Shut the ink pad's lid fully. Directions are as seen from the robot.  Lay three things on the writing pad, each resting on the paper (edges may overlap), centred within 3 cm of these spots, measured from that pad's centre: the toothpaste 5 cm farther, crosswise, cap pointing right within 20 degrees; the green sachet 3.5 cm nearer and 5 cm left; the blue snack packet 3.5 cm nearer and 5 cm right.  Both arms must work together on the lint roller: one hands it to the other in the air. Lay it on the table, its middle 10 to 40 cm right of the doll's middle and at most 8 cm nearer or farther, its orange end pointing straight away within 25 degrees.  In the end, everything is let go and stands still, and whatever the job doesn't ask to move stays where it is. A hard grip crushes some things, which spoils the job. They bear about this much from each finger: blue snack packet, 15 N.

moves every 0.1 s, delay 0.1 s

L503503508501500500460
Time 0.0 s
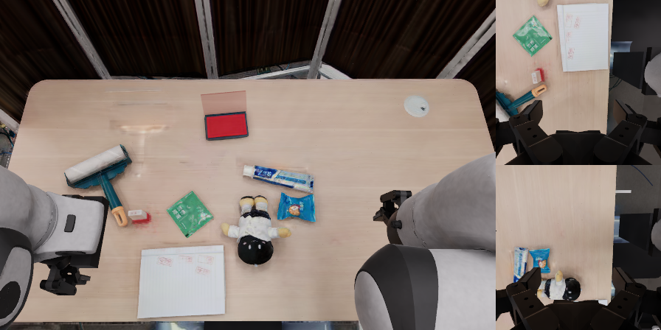C569 R560645269499600500497500400085e560562151 L436649269500600496500496400085e435562153

L506505515501500500460
L514513536502499500460
L522520553502498500460
L530528569502498500460
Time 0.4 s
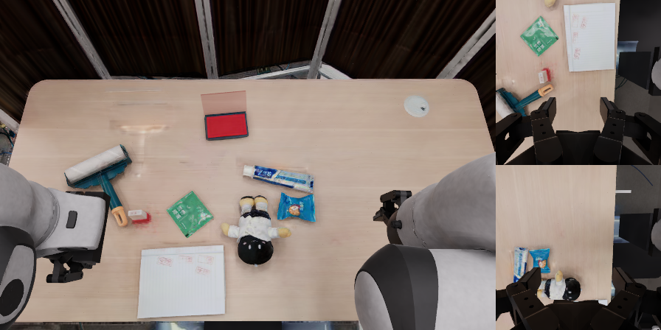C569 R560645269499600500497500400085e560562151 L437649273500600501500501400048e435560156

L536533579500497500460
L539536584500497499472
L540536586500496499486
L539536586501496498500
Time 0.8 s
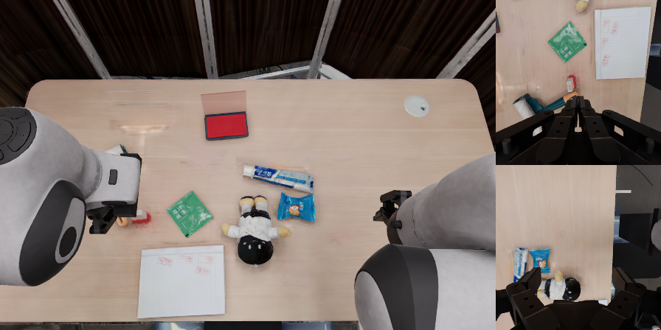C569 R560645269499600500497500400085e560562151 L445655294498600506501506400002e436555176

L537534585501496499500
L535533585502497500500
L533532585502497501498
L533532585503497501498
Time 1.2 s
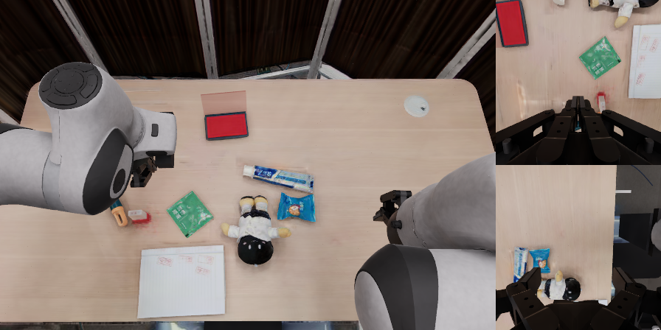C569 R560645269499600500497500400085e560562151 L455664317500600510504510401002e438555202

L533533585503497501498
L533534586504497501498
L533534586504497501498
L533534587504497501498
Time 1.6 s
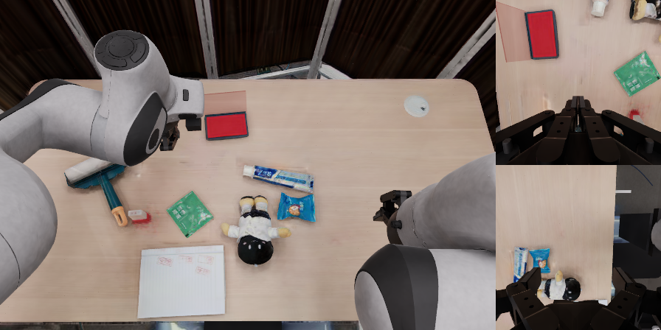C569 R560645269499600500497500400085e560562151 L464671339499599514506514401002e440562224

L533534587504496501498
L531535586505496501498
L529536585505496502498
L527537581504497502498
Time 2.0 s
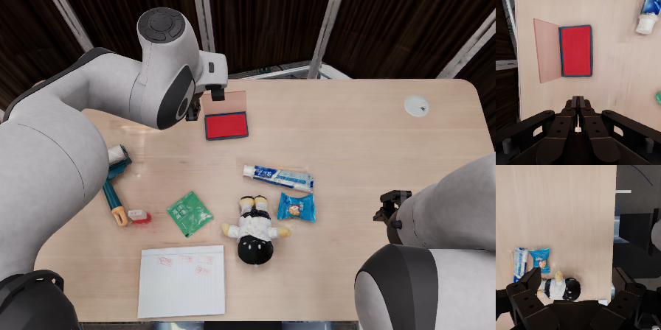C569 R560645269499600500497500400085e560562151 L474679362500598519508519402002e443575243

L526538578504497502498
L524540572503497503498
L522542568504497503498
L519545557503497503498
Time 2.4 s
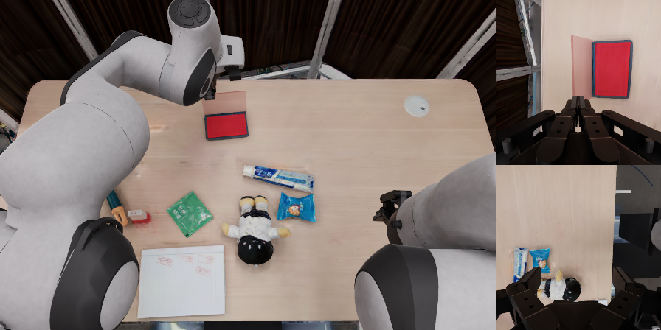C569 R560645269499600500497500400085e560562151 L481688381500597523509523403002e448593257

L515548548503497503498
L509541534502497503498
L505533523502498502498
L501519514502498502498
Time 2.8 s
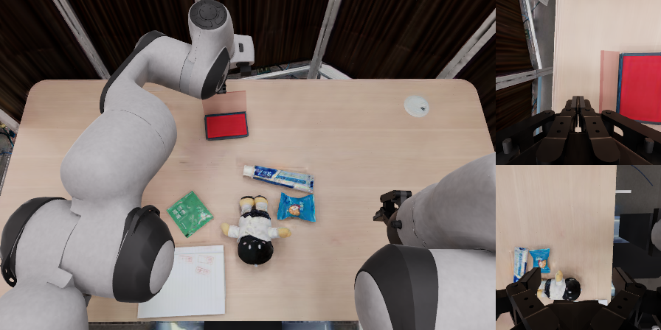C569 R560645269499600500497500400085e560562151 L486701393500597525510525404002e453612266

L499508508501498502498
L499501505501498503498
L499500503500498503498
L499502502500498503498
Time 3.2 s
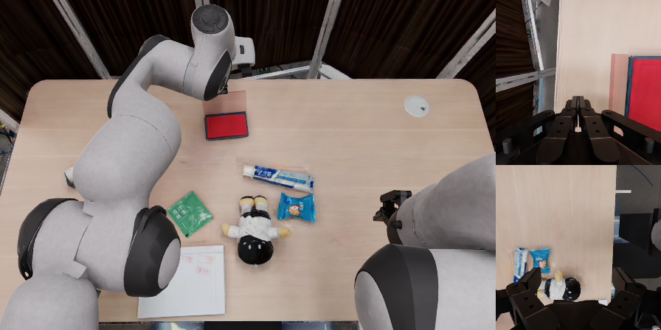C569 R560645269499600500497500400085e560562151 L487703395500597526511526404002e453618267

L499504501500498503498
L499505501
L500505501
L500503501
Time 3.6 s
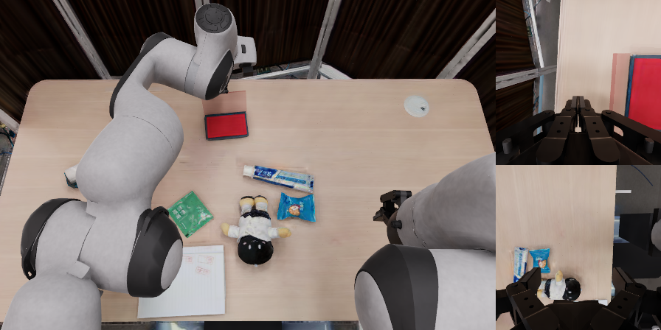C569 R560645269499600500497500400085e560562151 L486704395497597526512526404002e454619267

hold
hold
L499498500
hold
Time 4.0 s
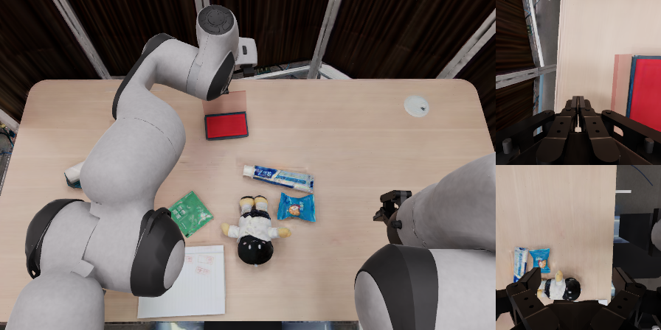C569 R560645269499600500497500400085e560562151 L486704396497597526512526404002e454620267

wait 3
L500500495
L500499491
L501499481
L502498471
L502497461
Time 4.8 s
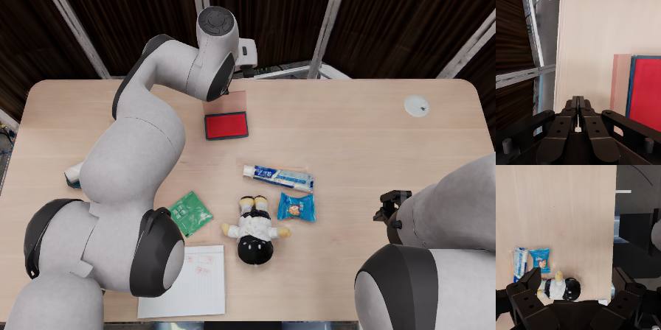C569 R560645269499600500497500400085e560562151 L487705395497596526512526404002e454618267

L502495453
L501494450
L499496448
L498502449
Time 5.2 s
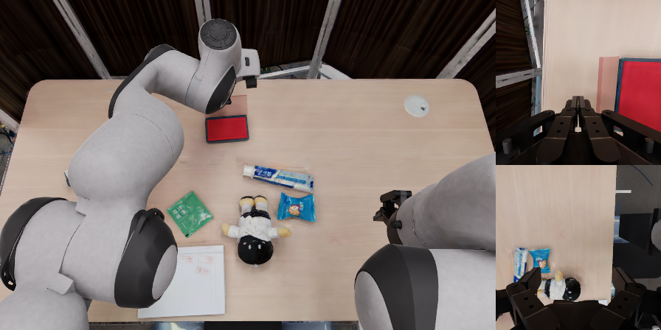C569 R560645269499600500497500400085e560562151 L488705387497596527512527404002e454607264

L498507451
L498514454
L499517458
L499519464
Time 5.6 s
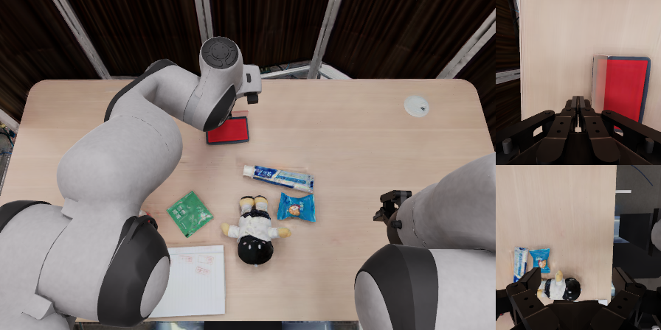C569 R560645269499600500497500400085e560562151 L489707377497597526512526404002e454599260

L499519469
L498518477
L498517483
L498515489
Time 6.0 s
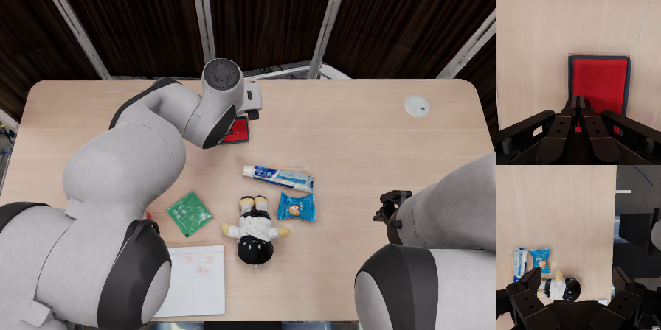C569 R560645269499600500497500400085e560562151 L489714370497597525512525404002e455597259

L498515493
L499513496
L500511497
L500508498
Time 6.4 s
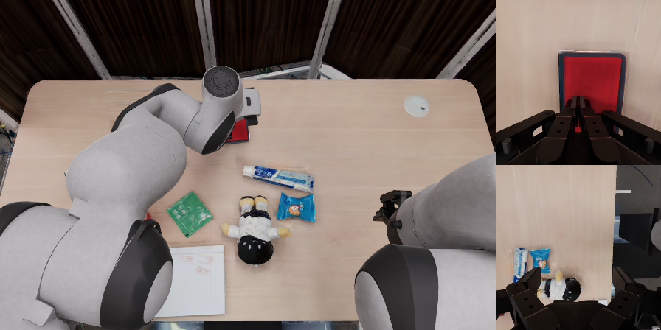C569 R560645269499600500497500400085e560562151 L489717368497597525512525404002e455598259

L500508497
L500508497
L500508497
L500508497
L500508497
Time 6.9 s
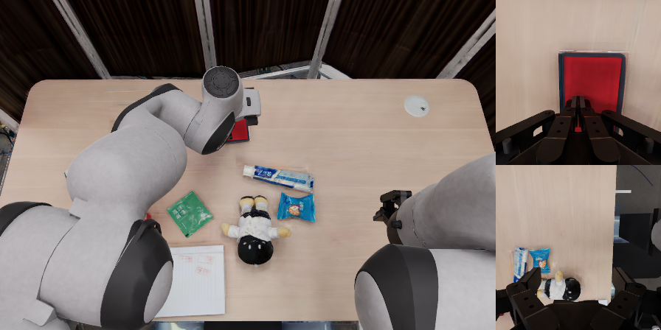C569 R560645269499600500497500400085e560562151 L489717369497597525512526404002e455598259

L500508496
L500508496
L500508496
L500502496500500500540
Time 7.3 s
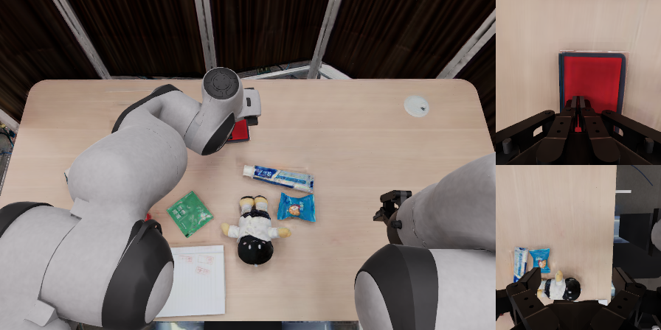C569 R560645269499600500497500400085e560562151 L489717369497596526512526404002e456598259

L500495496500500500540
L500477496499500500540
L500460494499500500540
R496498502500500500460 L499441492499499499540
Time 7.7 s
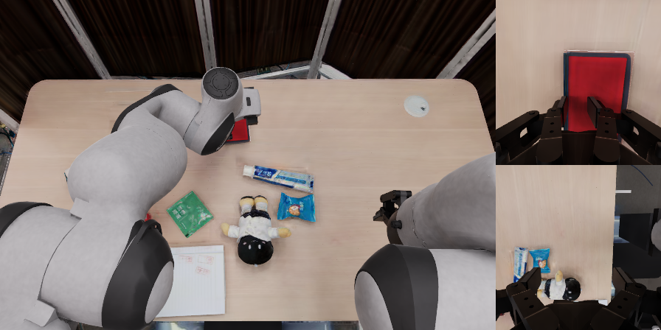C569 R560645269499600500497500400085e559562151 L489716369497596527512527404033e455597258

R491496504500500500460 L499426489499498498536
R475506510500499500460 L492429470500486490524
R459516517500499500460 L485438452500474481512
R443530523499499500460 L478461433500463472500
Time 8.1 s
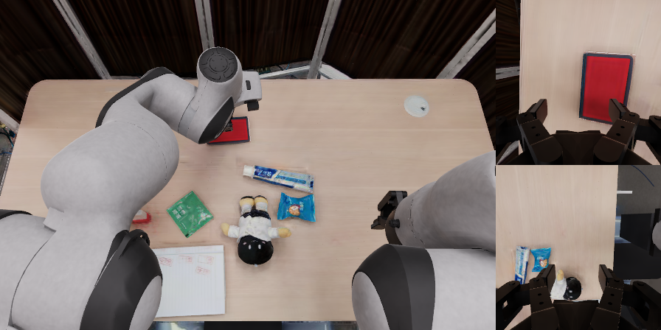C569 R559645270499600502498502400047e559561152 L488699370498595530519529406074e453588253

R435542527498499500460 L471478423500457467500
R432552528497499501473 L468489417498455465500
R432557529497499501488 L468493416497454465500
R432558530496499501500 L470491419495455465500
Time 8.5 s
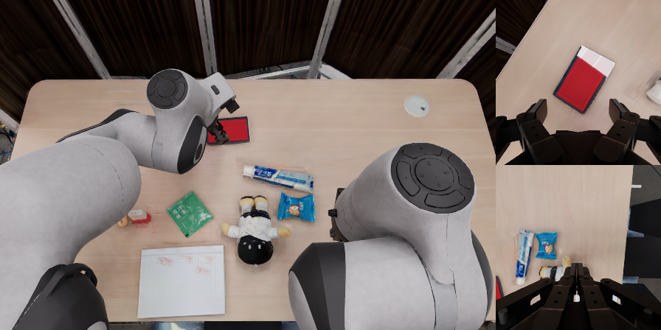C569 R542653277500600504500504400002e559558161 L482694354516593533564516425075e446574243

R450542522496500501500 L477489439496468476500
R449540524496501502500 L479488447496474479500
R464526518497501502499 L483489460497481485500
R456532521498501502499 L484491460496480482500
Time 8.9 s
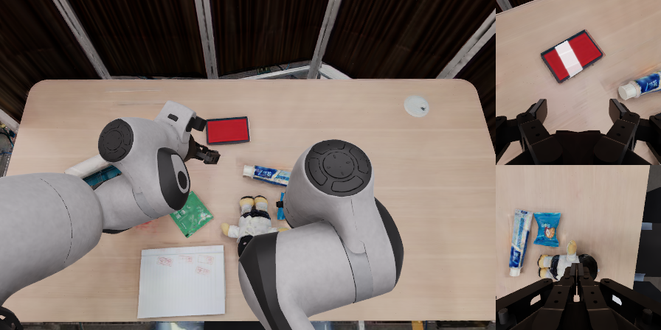C569 R528666283501600502502502400001e556554178 L475693338529588537589490455075e435567235

R465524515 L485492463496483484500
R454533519 L482495460495480482500
R465527515 L483495465496483484500
R456535520498500501499 L482498459494479480500
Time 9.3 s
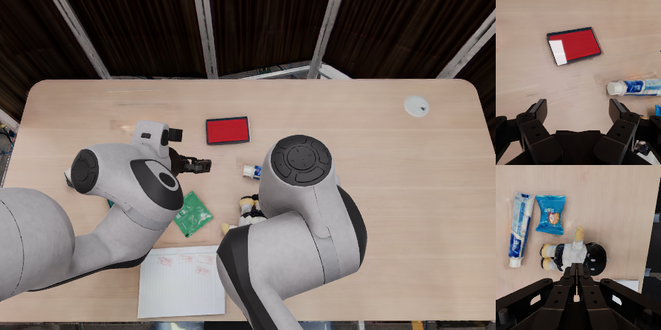C569 R518673287500600502502502400001e554553189 L471692328537584540593470477075e424565230

R467528516 L488499467495484483500
R458536521 L486500460492479475500
R450543524499499499499 L485500453489474468500
R440550528 L482499444486469461500e431512456
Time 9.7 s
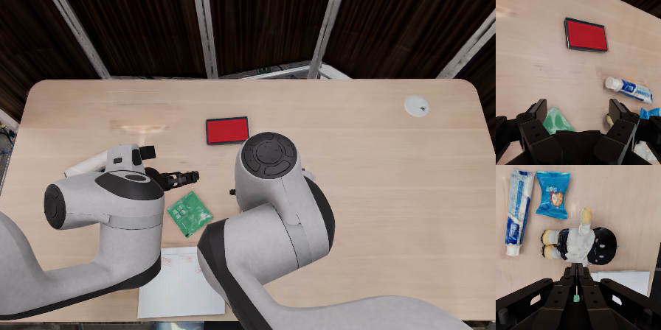C569 R508680291499600501503501400001e551555201 L464692317543580543588452502075e409566225

R434556530499498499499 L481509445486470461500e440513456
R433558531 L481519447486473464500
R437558531 L491531461491483474500
R441556531499499500499 L502538476495491483500
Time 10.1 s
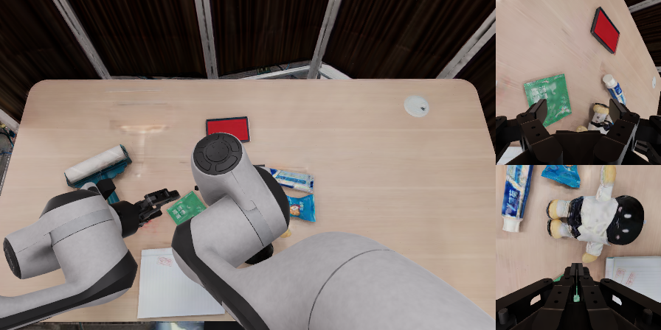C569 R491692298499600501505501400001e546561219 L456696302555570546560429536075e394570216

R448553529 L509532490499497491500e497512523
R454550528500499499499 L511525498501500497500e506507525
R467542522 L510512503
R477534517 L506502507503500501500
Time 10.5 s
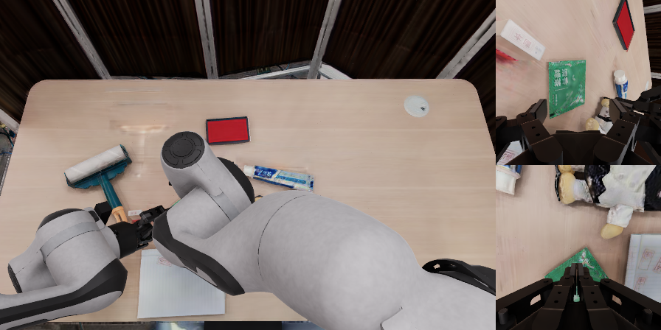C569 R476705304499600500506500400001e539571234 L456707295561565546549424543075e389574219

R487522513 L503497508504500501500
R494513510 L500495507504499501500
R497507508 L500496506504499501500
R498505506 L500496505504500501500
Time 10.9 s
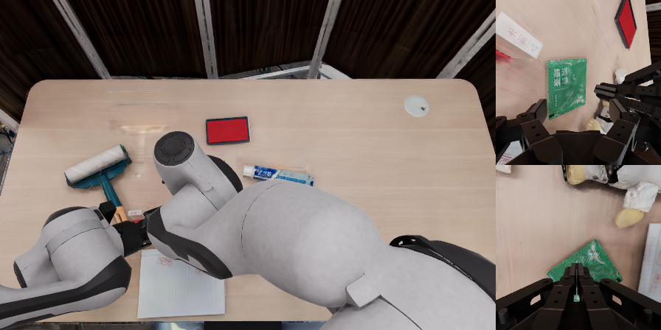C569 R472711306498600499506499400001e536576239 L457708296561565546549424543075e390575222

R499506504 L500497504503500502500
R498506503 L499498502
R498506502 L499498501
R498505502
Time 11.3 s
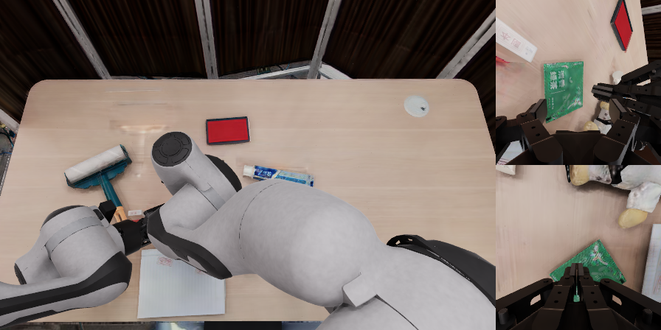C569 R472712307500600500506500400001e535577239 L458707297560564548549423541075e390575222

R499503502
hold
hold
R501498500
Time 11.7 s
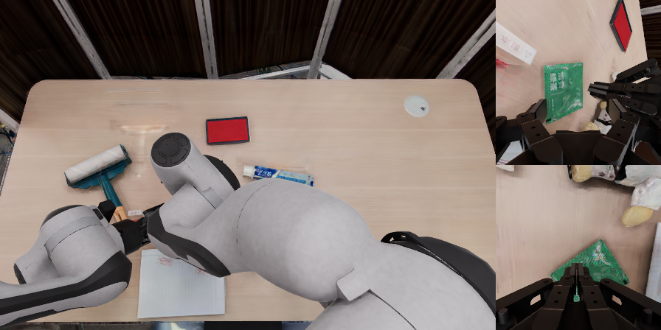C569 R472713308500600501506501400001e534578240 L457707298560564548550423541075e390574222

R501498499 L502500498
R501498499 L502500498
R501498499 L502500498
R501498499
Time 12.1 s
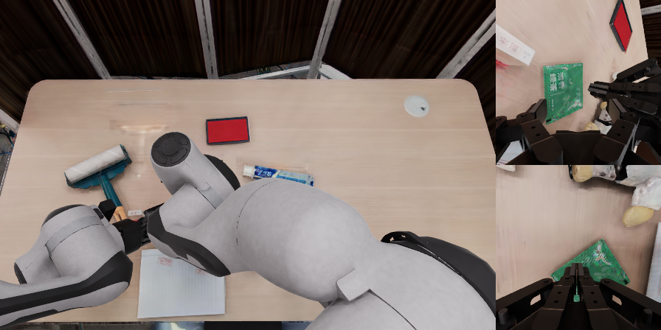C569 R472713308500600501506501400001e534578240 L457707298559565548550424541075e391574222

R501498499
R501498499
R501498499
R501498499
R501498499
R501498499
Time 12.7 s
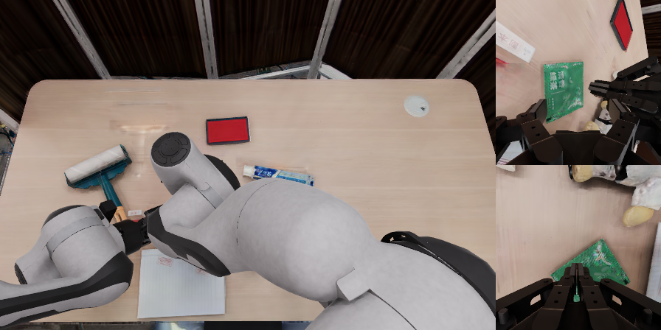C569 R472713308500600501506501400001e534578240 L458707297559565548550424541075e391574222

R501498499
R501498499
R501498499
R502502499 L501502502
R502505499 L503505503
R503511499 L505510504
R503514499 L506514505
R503517499 L506516507
R503518500 L504514508
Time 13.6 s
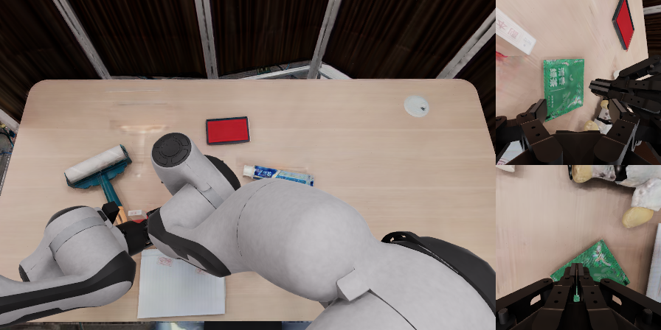C569 R472713308500600501506501400001e534578240 L459709297560564547548424543075e392574224

R501520501 L502513508
R500520501 L500513507
R499521501 L500513506
R499518501 L500512506
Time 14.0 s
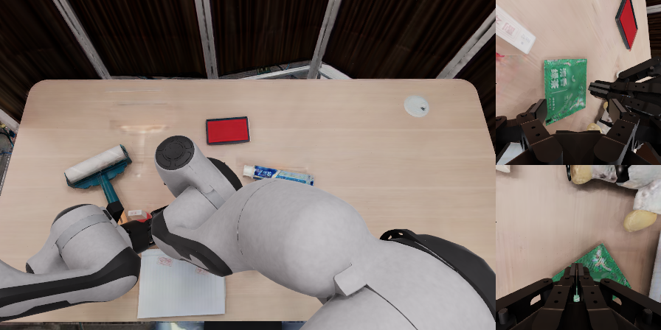C569 R473716307500600501506501400001e534579241 L460711298559565547549424543075e394575227

R499517501 L500511505
R498515502 L501511505
R498513502 L501510505
R498512502 L501509504
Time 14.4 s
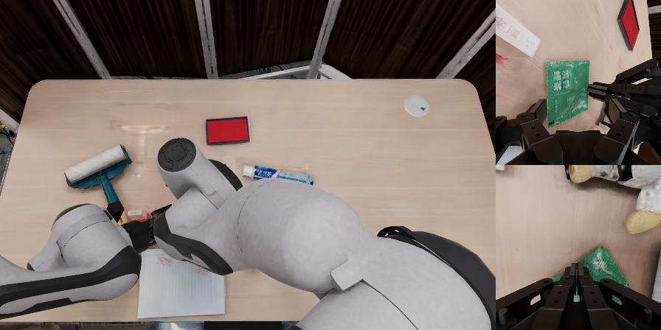C569 R473718307500600500506500400001e534580242 L460712298559565548549424542075e394575228

R498511502 L502509504
R498511502 L502508504
R498511502 L502508504
R498510502 L502508504
